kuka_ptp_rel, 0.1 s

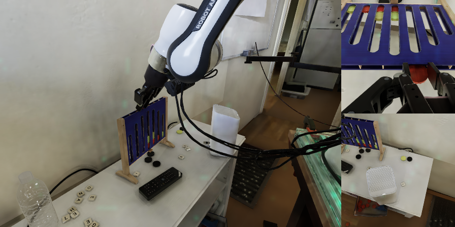R joints 34 24 -28 -132 18 181 4, 644 24 262, 50 -9 -86, 17 99 0, 31. Camera 336 571 515, 31 -85 -42, -94 -35 0

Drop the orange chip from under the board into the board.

PTP_REL {A1 -0.05, A2 -0.03, A3 0.06, A4 -0.05, A5 0.02, A6 0.05, A7 -0.02}
GRIP(0.0)
